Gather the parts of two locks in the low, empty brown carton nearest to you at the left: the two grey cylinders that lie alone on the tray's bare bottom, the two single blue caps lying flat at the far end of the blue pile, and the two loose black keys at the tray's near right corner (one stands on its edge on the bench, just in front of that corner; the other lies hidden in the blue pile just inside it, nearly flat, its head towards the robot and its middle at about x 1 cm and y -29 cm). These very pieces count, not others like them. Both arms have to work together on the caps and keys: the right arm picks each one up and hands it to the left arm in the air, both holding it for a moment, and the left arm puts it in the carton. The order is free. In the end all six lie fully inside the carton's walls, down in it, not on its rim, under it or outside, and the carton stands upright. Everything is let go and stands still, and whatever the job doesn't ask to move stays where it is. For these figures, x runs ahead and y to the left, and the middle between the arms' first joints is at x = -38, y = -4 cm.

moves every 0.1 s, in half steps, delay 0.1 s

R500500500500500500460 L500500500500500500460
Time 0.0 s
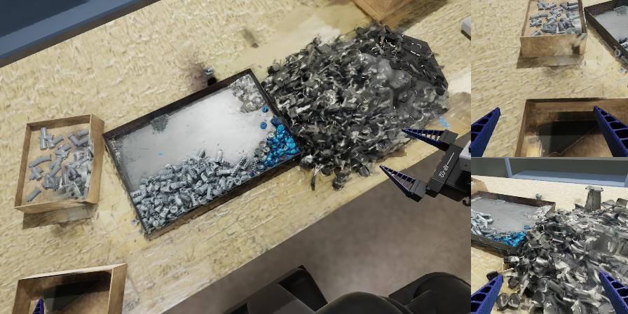C573 R589658305423528557560502580104e646610203 L401658226488556582599502513103e445625117

R500500500500500500460 L500500500500500500460
R500500500500500500460 L500500500500500500460
R500500500500500500460 L500500500500500500460
R500500500500500500469 L500500500500500500471
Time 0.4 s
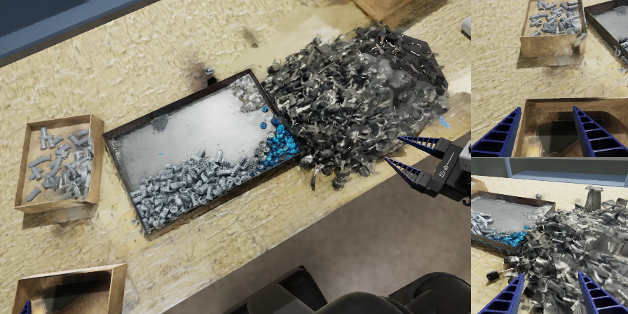C573 R589658305423528557560502580051e646610203 L401658226488556582599502513050e445625117

R500500500500500500485 L500500500500500500487
hold
hold
hold
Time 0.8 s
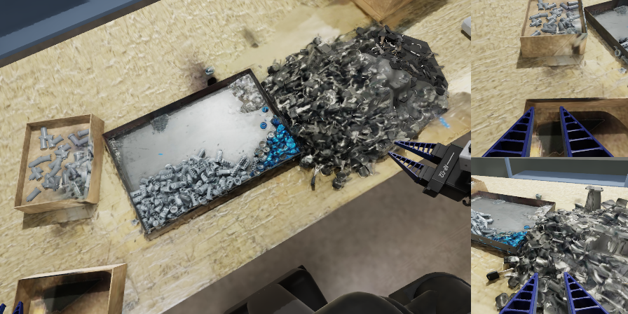C573 R589658305423528557560502580029e646610204 L401658226488556582599502513029e445625117

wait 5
R499498504e501500504
R491492520501502504500e505498517
R483482541501504506500e512498534
R474478559499504508500e515496554
R462470575498506513500e516494570
R452470585496508513500e514490585
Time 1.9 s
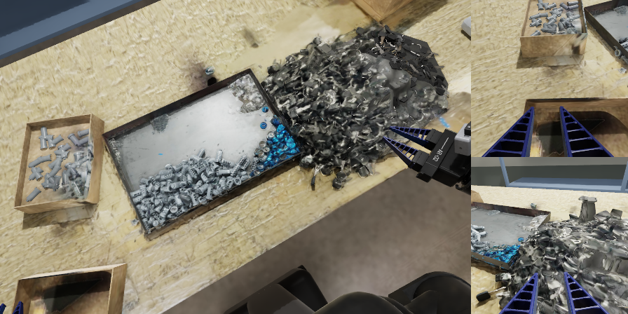C573 R585655314423524559562506578029e648609212 L401658226488556582599502513029e445625117

R440472591494508511500e511488598
R429476595491508510500e502486609
R417480593487508508500e492482617
R405490585483508505500e478476623
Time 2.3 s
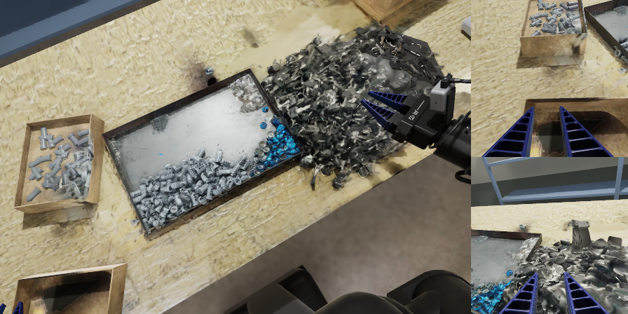C573 R572649334425521563566516573029e649606233 L401658226488556582599502513029e445625117

R395502575478508502500e464472624
R388516560475508496500e450468622
R385526540474508490500e437464616
R385536518473506482500e425460606
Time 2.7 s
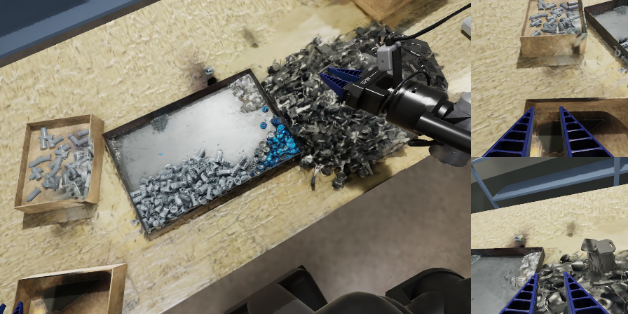C573 R550652348430533564571528564029e641600258 L401658226488556582599502513029e445625117

R390544496472504476500e413458596
R400556474471504472500e405460583
R416554460474504468500e400456568
R434552448478502463500e398456554
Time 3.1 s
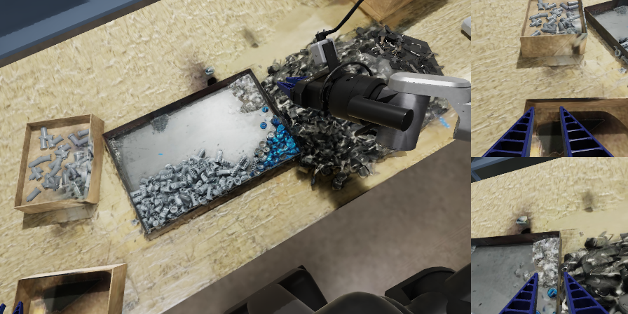C573 R529662346441557557579528555029e623592276 L401658226488556582599502513029e445625117

R449550440481500463500e401462539
R465542437484500464500e407466528
R479536437486500466500e416470518
R489526445491500469500e427474510
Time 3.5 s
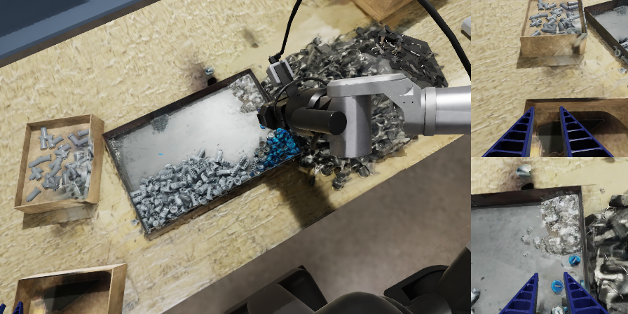C573 R520673333460579547585513550029e603584285 L401658226488556582599502513029e445625117

R496520454493500473500e440480504
R500512465495500481500e456486501
R501504480498500490500e476492500
R499500494e492496499
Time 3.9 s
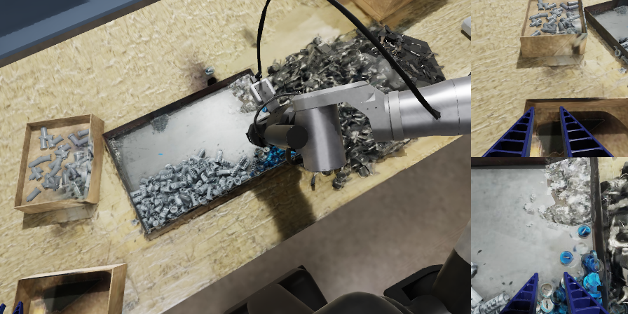C573 R519677324474587543587502550029e592581286 L401658226488556582599502513029e445625117

hold
hold
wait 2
R503502508497502496500e496504503
R510506523494506491500e488512510
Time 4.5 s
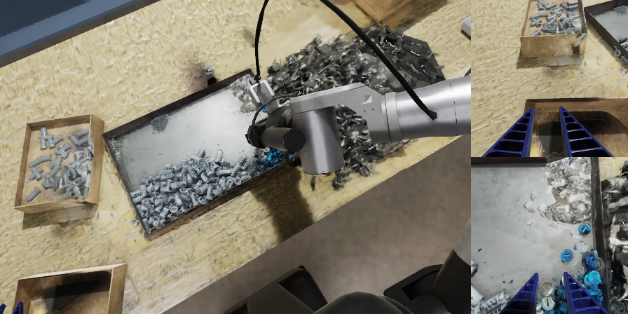C573 R519678324475587543587500550029e591581286 L401658226488556582599502513029e445625117

R514514534488510488500e481524517
R514520534480512487500e475534522
R508522525474510490500e473538523
R502520512475508494500e479534518
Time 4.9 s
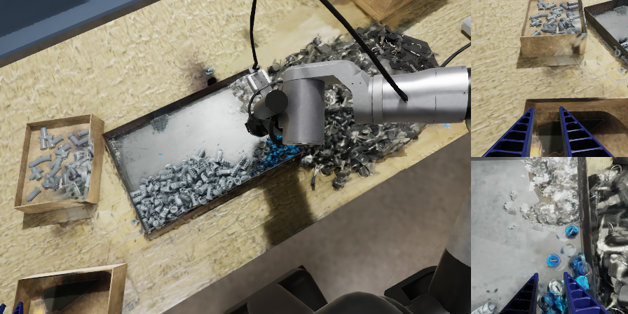C573 R522681329485593533589498545029e587585289 L401658226488556582599502513029e445625117

R501514506483506497500e486524513
R500506502494504499500e495510505
hold
hold
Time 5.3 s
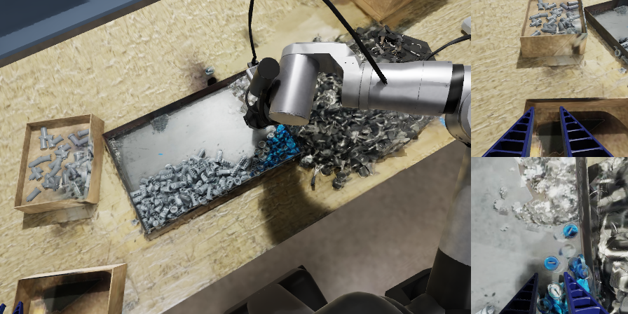C573 R522683330489596525591500542029e584590291 L401658226488556582599502513029e445625117

hold
hold
R498516502e497508505
R497548509e490522510
R499558508e488526510
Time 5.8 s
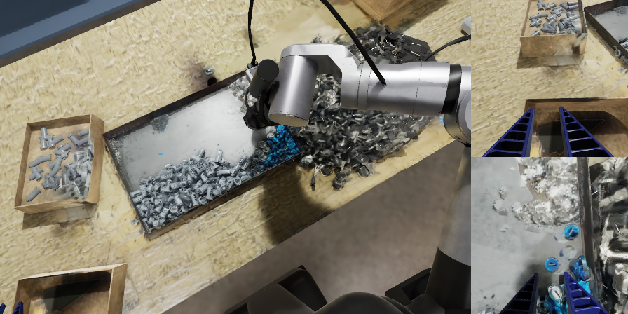C573 R522685330488596525591500542029e584590292 L401658226488556582599502513029e445625117

R503534504e493514505
R502508502
hold
hold
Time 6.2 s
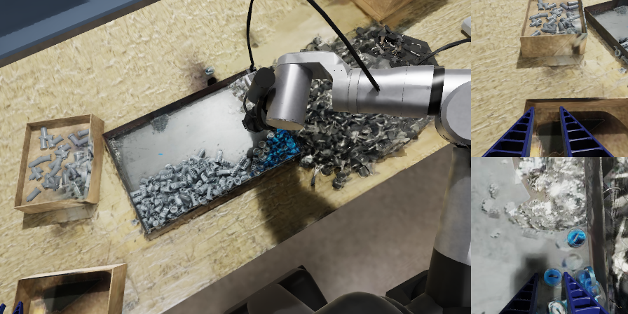C573 R522691331488596525591500542029e582593293 L401658226488556582599502513029e445625117

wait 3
R502502500500500500471
R502502500500500500471
R502502500500500500484
R502502500500500500484
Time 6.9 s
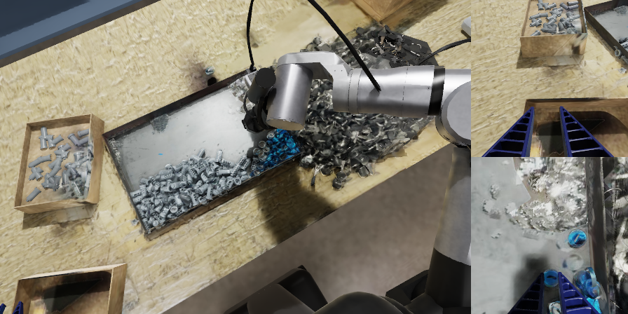C573 R521691331488596525591501542017e582593293 L401658226488556582599502513029e445625117

R502502500500500498484
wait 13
R502482502e506492497
R502442502e512476490
R496426503e514468487
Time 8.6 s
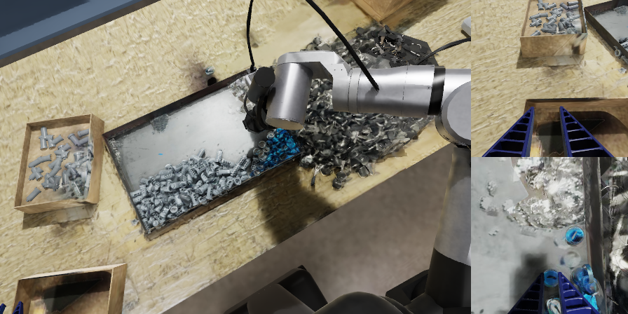C573 R523689331490597524591499542017e582592292 L401658226488556582599502513029e445625117

R492452503e509480492
R496486501
hold
R498496500
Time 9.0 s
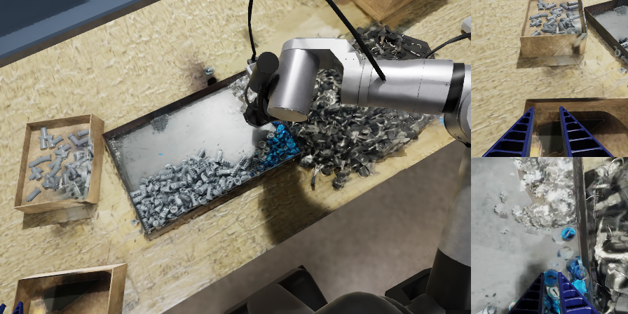C573 R522681331489596525591500542017e584589291 L401658226488556582599502513029e445625117

R498496500
R496496501
R496496501
R496496501
R498498500
R498498498
R498498500
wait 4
R479498485495498507490e500502500
R431492441485494519490e492504501
R373478386473490531490e480508503
R329458332458486542490e468514505
R317428296450484549490e465516506
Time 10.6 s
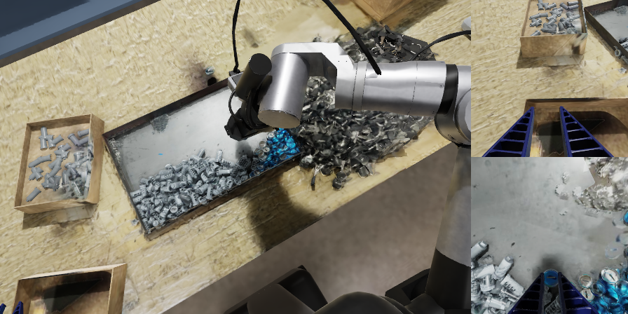C573 R504678314472596509587521544017e581590292 L401658226488556582599502513029e445625117

R331400281445484548490e466518506
R360378285443484544490e466520506
R395372311446486538490e472518505
R431388358458490527490e480514503
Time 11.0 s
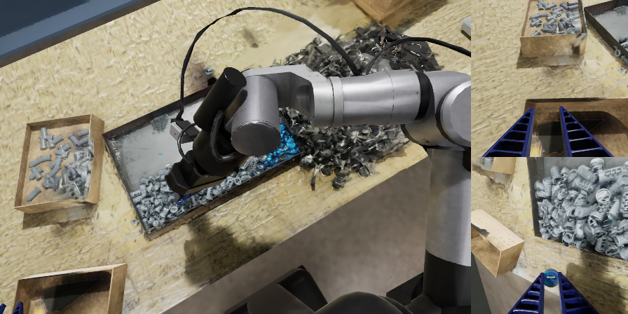C573 R472656271444577469568564535017e575594293 L401658226488556582599502513029e445625117

R465428415474492517490e488508502
R488470466489496508490e496504501
R497496494
hold
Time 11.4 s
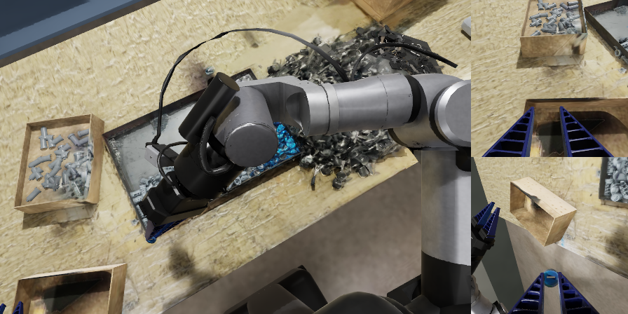C573 R465644255438564455560576526017e572595293 L401658226488556582599502513029e445625117

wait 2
L505500503502502498500e498504502
L515502514503506493500e493514507
L531504527506510489500e486528515
L549500540509516484500e480538524
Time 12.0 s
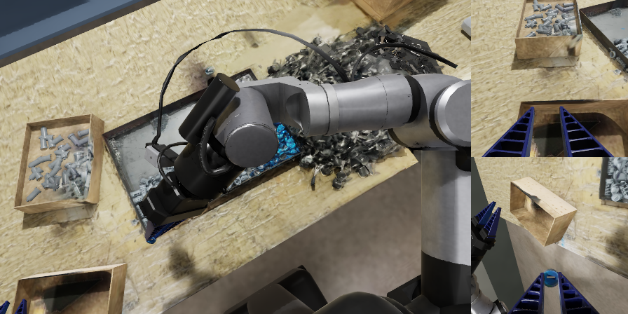C573 R465644255438564455560576526017e572596293 L403659228493555583599498510029e444627118

L568498551511524480500e473546533
L581490559512532478500e467552544
L594482563514536477500e463554555
L604474561514540477500e462550563
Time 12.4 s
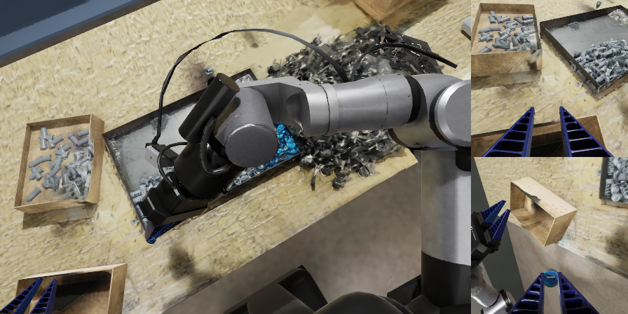C573 R465644255438564455560576526017e572596293 L418658239517548586598483490029e439636125

L613466556513546480500e461544570
L614460548513548484500e460536576
L610458538514548485500e464528577
L604458525510546490500e468520574
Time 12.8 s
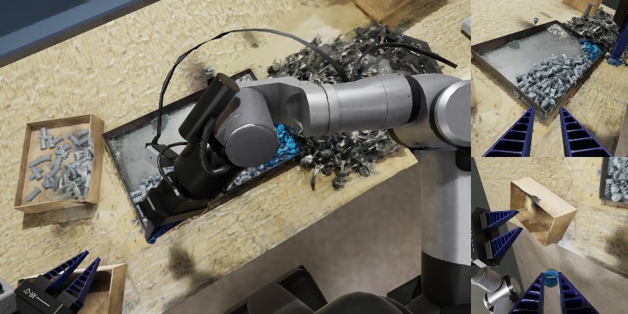C573 R465644255438564455560576526017e572596293 L441651249550536579586473458029e431644139

L590460515509542494500e473512569
L574466508508536497500e478506561
L555476503506528497500e485502545
L533484501504516497500e491500528
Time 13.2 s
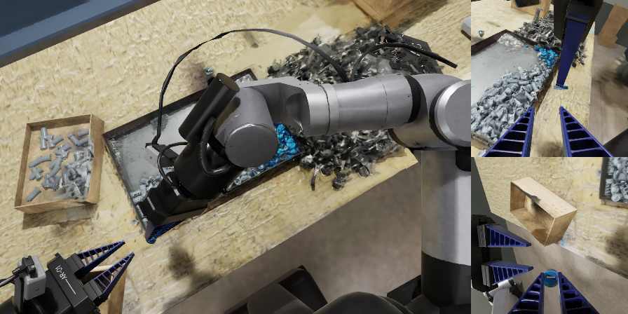C573 R465644255438564455560576526017e572596293 L459643251572529564570472434029e426647151

L510494500502506500500e496500511
hold
hold
hold
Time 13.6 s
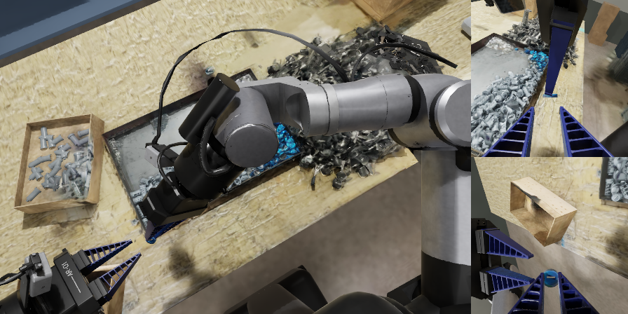C573 R465644255438564455560576526017e572596293 L461642251575528560566473430029e426647154

hold
L516504509e499504506
L541512527e499510516
L550512530e499510518
L531504515e500504512
L509500505
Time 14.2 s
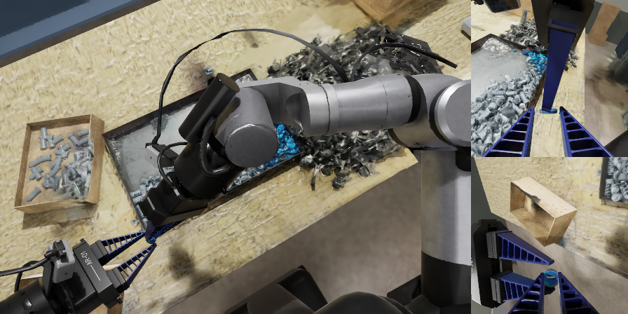C573 R465644255438564455559576526017e572596293 L468644256575528560566473430029e426648156

hold
hold
hold
L500500500500500500470
L500500500500500500470
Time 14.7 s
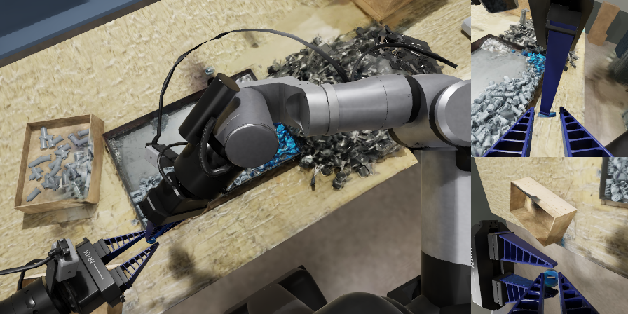C573 R465644255438564455559576526017e572596293 L468644256575528560566473430023e426649157

L500500500500500500483
L500500500500500500483
L500500500500500500483
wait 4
R500500500500500500524
R500500500500500500524
R500500500500500500520
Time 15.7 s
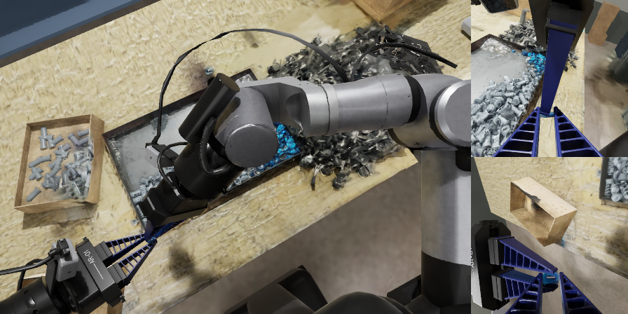C573 R465644255438564455559576527028e572596293 L468644256575528560566473430017e426649157

hold
hold
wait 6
L495512497495500507490e496490499
L481546485486504525490e485466496
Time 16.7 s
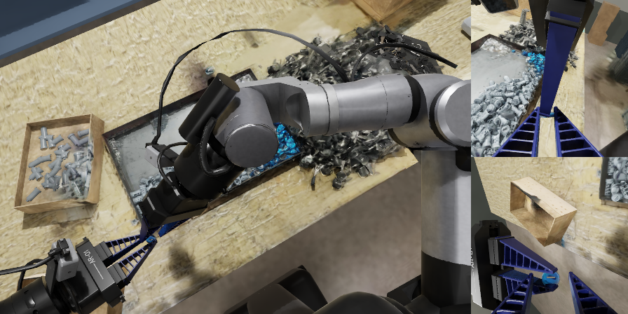C573 R465644255438564455559576527040e572596293 L468644256575529560567473430017e425647157

L455584465472506549490e475436494
L420606447461506568490e472410491
L386600426456506574490e476394490
L361578412454502575490e484390489
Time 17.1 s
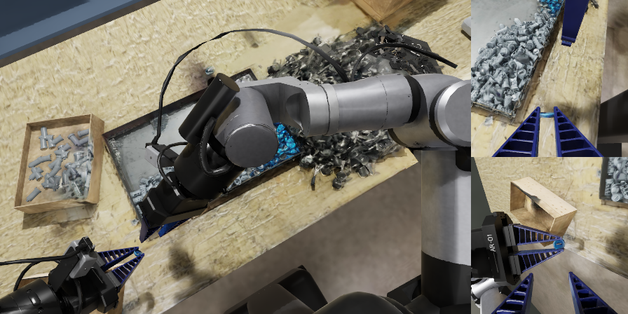C573 R465644255438564455559576527040e572596293 L455662247558567547572485433017e421634155

L357548409455498569490e492398491
L379520421463498555490e499418494
L422504448477498534490e501448496
L470498479492498514490e502480498
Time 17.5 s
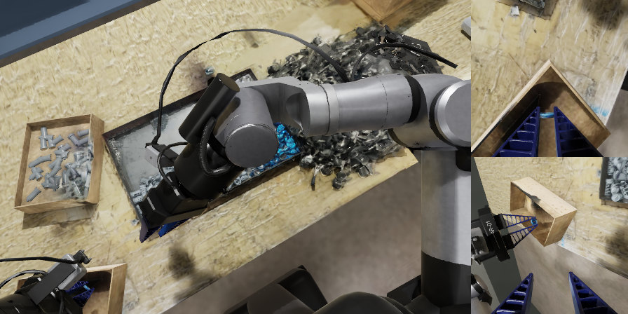C573 R465644255438564455559576527040e572596293 L429671231521595524576499436017e419616154

L493500493
hold
hold
hold
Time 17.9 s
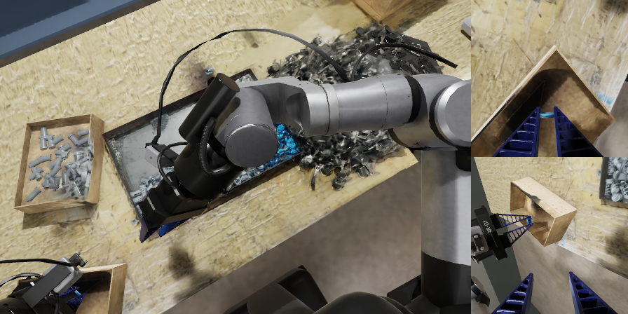C573 R465644255438564455559576527040e572596293 L427670229517596522577501436017e420614153

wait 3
L500540500e500514498
L502612498e502538489
L512630490e504544487
L514572487e503524493
L506516497
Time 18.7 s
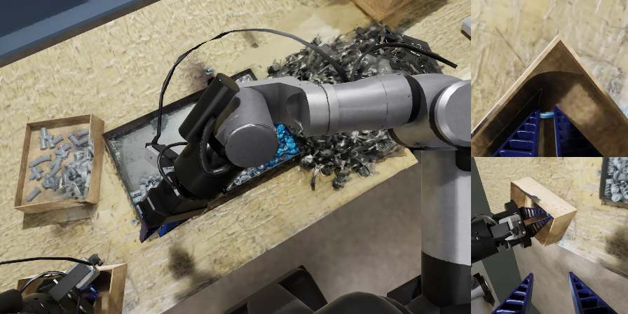C573 R465644255438564455559576527040e572596293 L427688228517596522577501436017e420620151

hold
hold
hold
R500500500500500500484 L500500502500500500514
R500500500500500500484 L500500500500500500513
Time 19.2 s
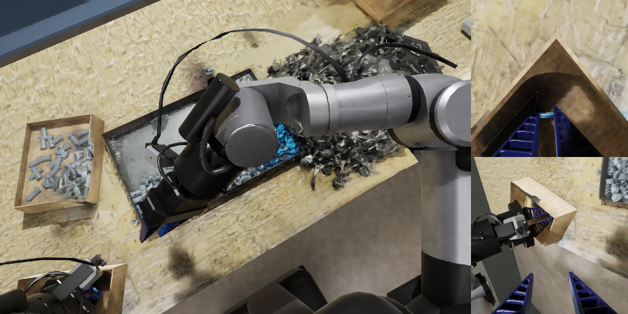C573 R465644255438564455559576527037e572596293 L427689228517596522577501436017e420620151

R500500500500500500490 L500500500500500500511
hold
hold
hold
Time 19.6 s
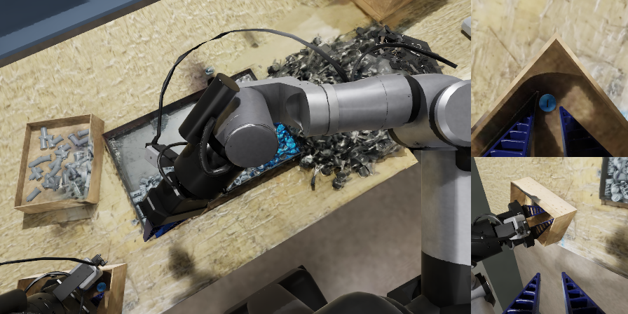C573 R465644255438564455559576527025e572596293 L427689228517596522577501436029e420620151

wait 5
L496460503e499482504
L496388503e497448509
L497368505e499440508
L497426505e501468504
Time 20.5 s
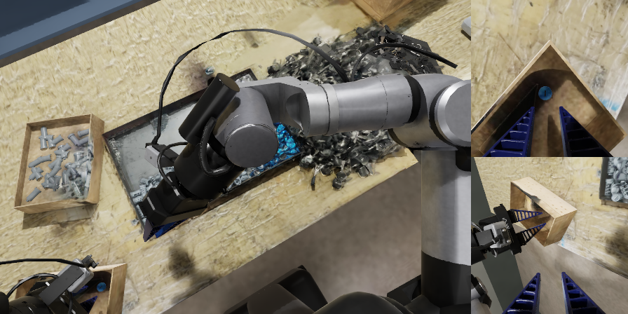C573 R465644255438564455559576527025e572596293 L428676228518596521577499436029e420615152

L500484500
hold
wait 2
R500510514501504496500e498498500
R505536556503516483500e496502501
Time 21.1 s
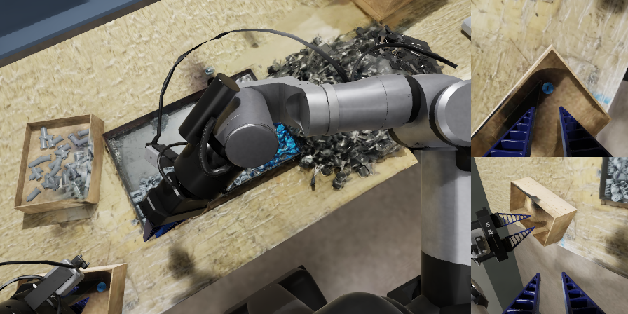C573 R465644256438565455560576526025e572596293 L427671228517596522577501436029e420612152

R517570613506532466500e492506501
R538596664508546454500e488512502
R568612699511560443500e486516502
R603614722514574437500e484516503
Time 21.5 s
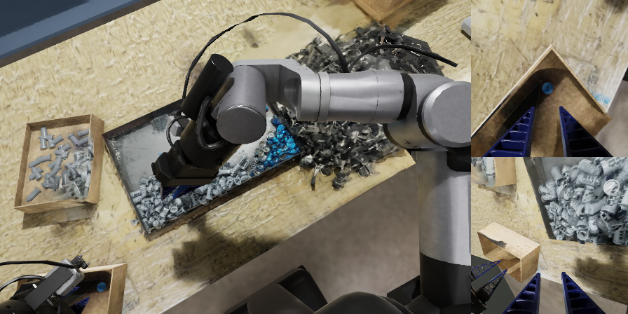C573 R471660281449582474583555511025e570597293 L427671228517596522577501436029e420612152

R638602724517582434500e484518501
R666580711519584436500e484518501
R677552681519582442500e486516500
R668526642518574450500e488514500
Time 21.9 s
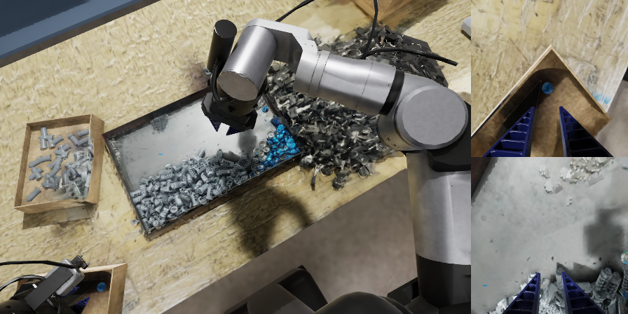C573 R500679325486599505591515462025e567600293 L427671228517596522577501436029e420612152

R637508600516558463500e492512501
R582500555510534478500e496506501
R534500521505514491500e498502500
R509500503
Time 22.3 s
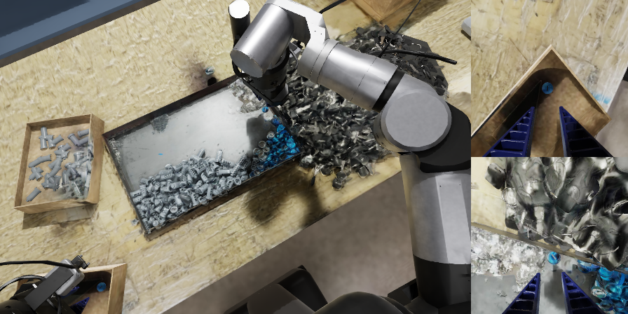C573 R524681343512598515575501433025e565602294 L427671228517596522577501436029e420612152

hold
hold
hold
hold
hold
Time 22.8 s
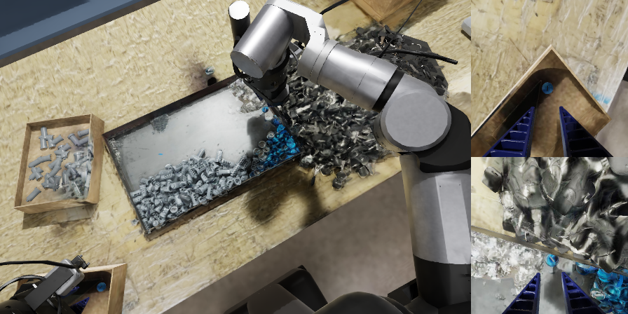C573 R524681343513598515574500433025e565603294 L427671228517596522577501436029e420612152

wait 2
R500522502e500510502
R504562499e501528506
R505576495e503534508
R505546493e501520504
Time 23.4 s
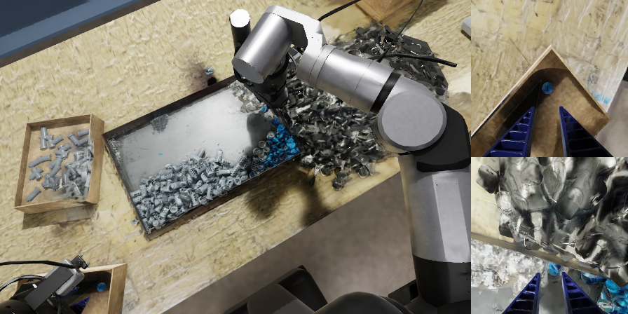C573 R525688344513598516574501433025e566605294 L427671228517596522577501436029e420612152

R500512498
hold
hold
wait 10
R500502498500498500476
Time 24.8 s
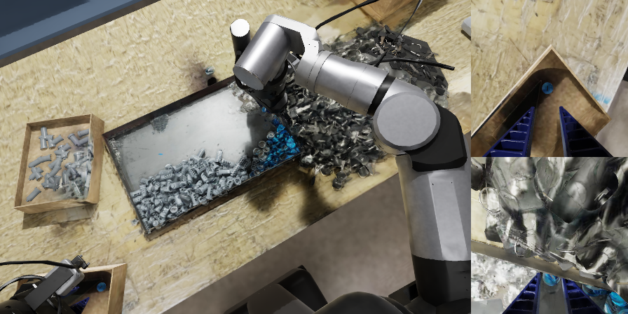C573 R525691343513598515574501433025e566607295 L427671228517596522577501436029e420612152

R500502498500498500476
R500502498500500500484
R500502498500500500484
R500502498500500500484
